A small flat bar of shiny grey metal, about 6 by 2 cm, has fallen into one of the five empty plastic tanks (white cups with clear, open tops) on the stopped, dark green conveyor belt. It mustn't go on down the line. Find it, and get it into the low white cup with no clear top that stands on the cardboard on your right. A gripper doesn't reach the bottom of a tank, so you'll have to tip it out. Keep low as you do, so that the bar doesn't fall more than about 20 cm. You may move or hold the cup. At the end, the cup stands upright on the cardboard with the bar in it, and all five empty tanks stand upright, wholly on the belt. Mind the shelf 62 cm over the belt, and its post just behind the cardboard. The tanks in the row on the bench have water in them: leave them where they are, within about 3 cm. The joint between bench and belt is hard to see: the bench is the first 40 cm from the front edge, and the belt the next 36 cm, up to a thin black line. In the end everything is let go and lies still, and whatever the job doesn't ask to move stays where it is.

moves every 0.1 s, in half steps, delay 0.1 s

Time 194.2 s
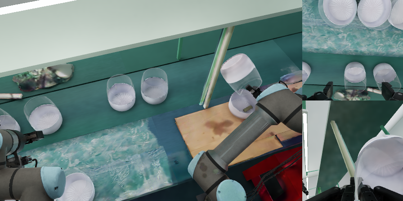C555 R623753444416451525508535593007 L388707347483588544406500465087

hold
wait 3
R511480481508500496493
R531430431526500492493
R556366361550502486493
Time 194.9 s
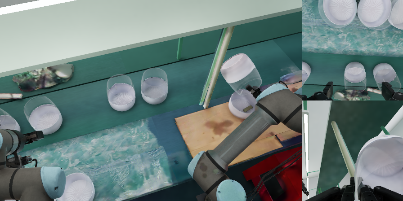C555 R623752444417451525508533594007 L388707347483588544406500465087

R570312287574500478493
R557338312564500481493
R550332280572498477493
R531382337551498482493
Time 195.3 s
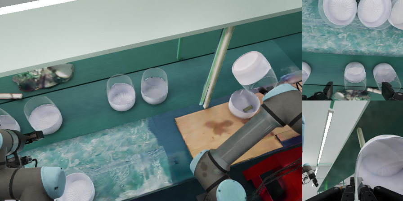C555 R630734425413452513510510599007 L388707347483588544406500465087

R524386328552498480493
R515408352544498484493
R510432391532498488493
R505456427522498493493
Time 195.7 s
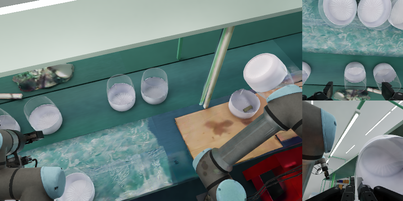C555 R634720404410457502509487599007 L388707347483588544406500465087

R502476460512500496493
R501488479505500498493
R500494489
R499496496
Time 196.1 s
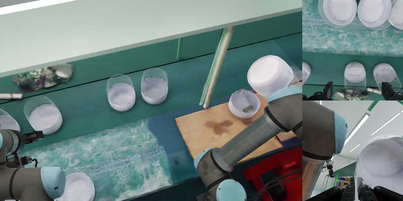C555 R634716398409459499508480598007 L388707347483588544406500465087

hold
hold
hold
hold
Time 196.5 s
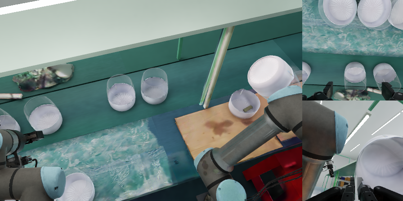C555 R634716397409459499508480598007 L388707347483588544406500465087

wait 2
R489502507501498498493
R456504516501492492493
R405508534502484484493
R343512548503476474493
R279516554507466464493
R218524552512458455493
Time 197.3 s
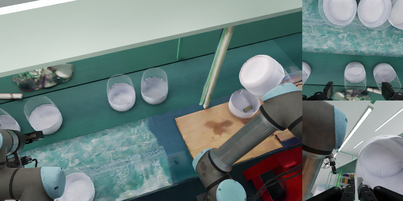C555 R622717402406467492499479598007 L388707347483588544406500465087

R266520535511464464493
R232526518517460459493
R203532493524454456493
R258528487521464465493
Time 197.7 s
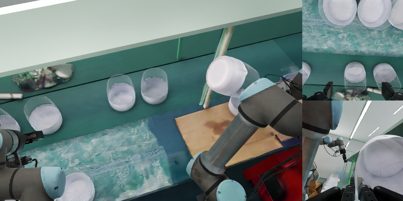C555 R594719406404482477482476595007 L388707347483588544406500465087

R223534462529458461493
R297526463523468472493
R260532435530462468493
R233538402539456469493
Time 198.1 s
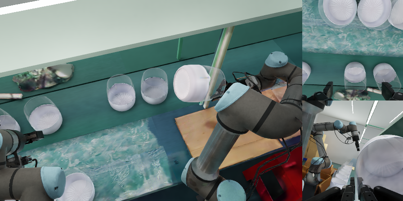C555 R560723403409501459461471587007 L388707347483588544406500465087

R281532413534464476493
R262538380540458476493
R263540351545456480493
R315532376537464486493
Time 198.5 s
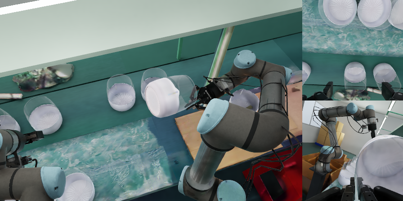C555 R534727393417517448445464576007 L388707347483588544406500465087

R314532350540462489493
R327532338543462492493
R334532323544460497493
R353528324542462500493
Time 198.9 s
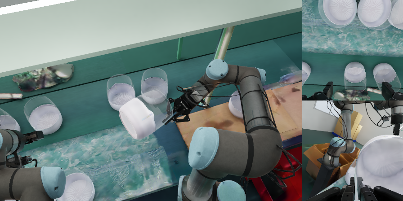C555 R508732373429533438431455557007 L388707347483588544406500465087

R380524342535468502493
R416518378526476503493
R448512420518484502493
R470506453510490502493
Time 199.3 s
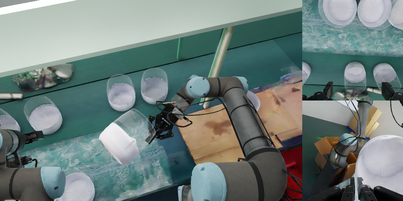C555 R495734357436541435425448542007 L388707347483588544406500465087

R485504476506494500493
R491502488
R496500494
hold
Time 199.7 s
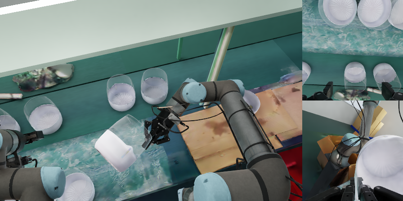C555 R493735352438543434424447537007 L388707347483588544406500465087

hold
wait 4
R502502507502498501493
R501508528509490499493
R500520559523478495493
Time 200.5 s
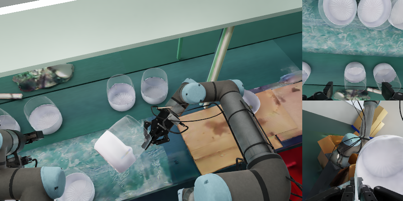C555 R492735352438543434424447537007 L388707347483588544406500465087

R494536600539464493493
R483554647555448490493
R464572695571436487493
R437590745585426484493
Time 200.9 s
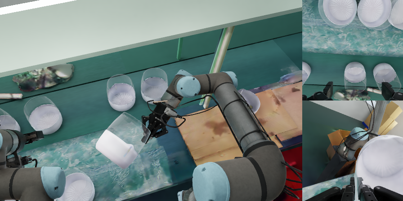C555 R492738362448554433419445519007 L388707347483588544406500465087

R442574702569442486493
R412586734577438487493
R375594759583436487493
R392576712567450490493
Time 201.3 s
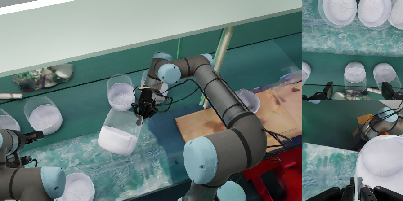C555 R485748389469576443416450479007 L388707347483588544406500465087

R350586739578446490493
R381564676558460493493
R340572704571456492493
R373552652555466494493
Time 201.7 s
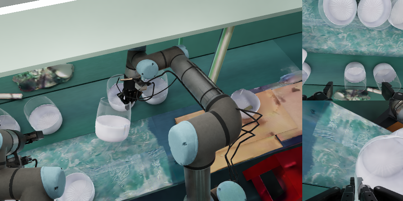C555 R470758416483591463422465448007 L388707347483588544406500465087

R330560677568462495493
R291562686575460497493
R323550649562468499493
R299550646568468499493
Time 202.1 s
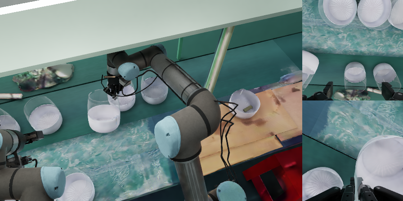C555 R447766440490599491433486427007 L388707347483588544406500465087

R292544629568470501493
R290540616567472503493
R307532592560476505493
R349524565545484504493
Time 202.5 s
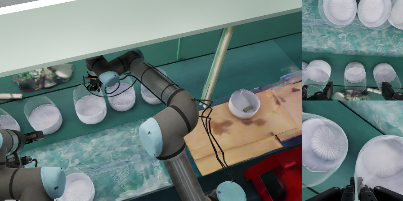C555 R427770453489599513441504419007 L388707347483588544406500465087

R398514540531490503493
R441508521516494502493
R468504512508496501493
R485504505
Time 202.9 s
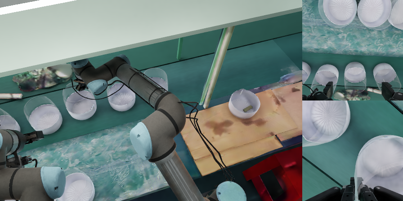C555 R412772459487595527445516418007 L388707347483588544406500465087

R492502504
R497502503
hold
hold
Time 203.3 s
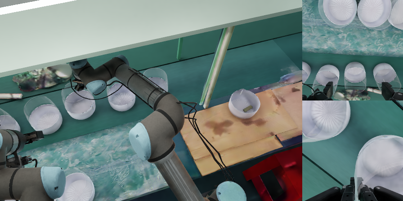C555 R411773460486595528446516417007 L388707347483588544406500465087

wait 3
R503514499
R503542499
R503558499
R503554499
R503540499
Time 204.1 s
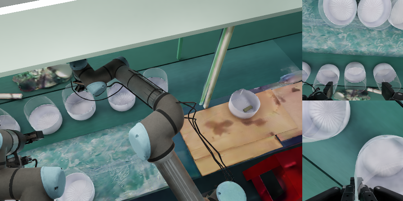C555 R411776460486595528446517417007 L388707347483588544406500465087

R503524499
R502514501
R502506501
hold
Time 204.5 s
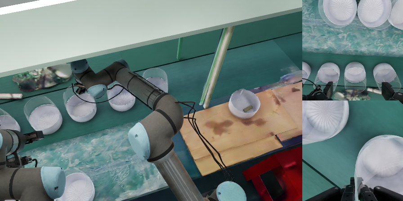C555 R411780460486595528446517417007 L388707347483588544406500465087

hold
hold
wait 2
R498496499
R498496499
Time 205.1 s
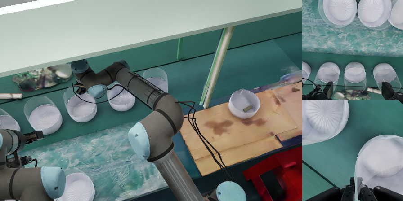C555 R411780460486595528446516417007 L388707347483588544406500465087

hold
R498498499498500499540
R498498499498500499540
R498498499498500499540
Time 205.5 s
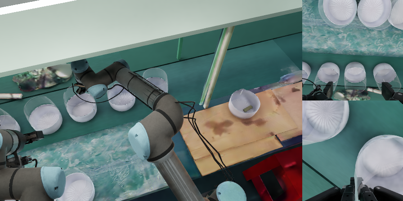C555 R411780460486595528446516417007 L388707347483588544406500465087

R500500500501500498540
R501458498501500498540
R501414498501500498540
R501370498500500500540
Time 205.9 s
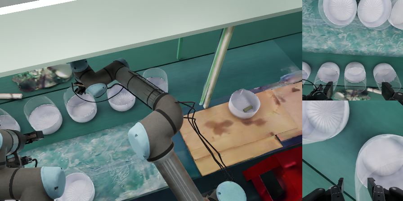C555 R411778460487595527446516417047 L388707347483588544406500465087

R500334500500500500540
R500362500500500500527
R500400500500500500512
R503438499
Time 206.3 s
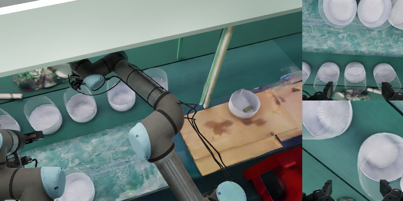C555 R411763460487595527446516417087 L388707347483588544406500465087

R503466499
R501480498
R500488500
R500492500
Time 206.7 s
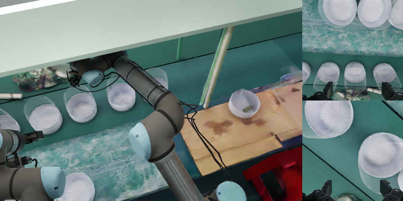C555 R411758460487595527446516417087 L388707347483588544406500465087

R500496500
hold
hold
hold
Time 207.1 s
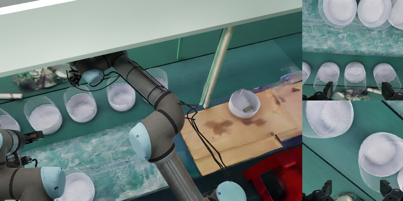C555 R411757460487595527446516417087 L388707347483588544406500465087

R500504500
R500504500
hold
hold
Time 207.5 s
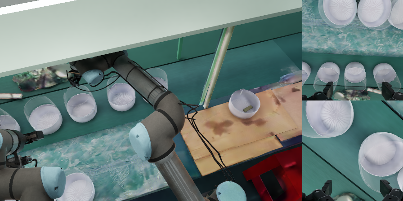C555 R411757460487595527446516417087 L388707347483588544406500465087

hold
hold
hold
hold
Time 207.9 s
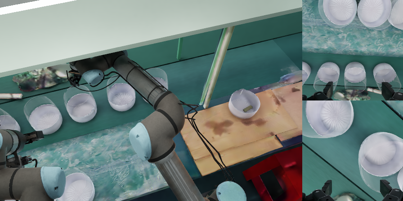C555 R411757460487595527446516417087 L388707347483588544406500465087

hold
hold
hold
hold
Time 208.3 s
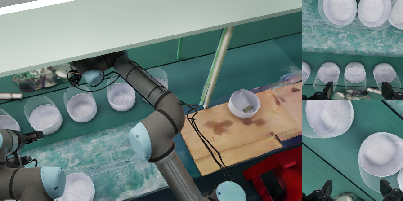C555 R411757460487595527446516417087 L388707347483588544406500465087

done
